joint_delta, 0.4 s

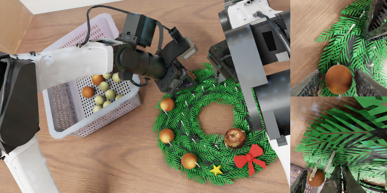R joints 19 134 99 -49 -31 64, 411 -25 31, -8 51 -86, -71 -63 -31, 0. L joints -16 117 72 -21 21 29, 412 60 44, 25 -45 -86, -79 -60 8, 46. Camera -2 -201 699, 43 44 -79, 21 -90 -39

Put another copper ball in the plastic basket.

R504510490504516503500 L501492484508500501495
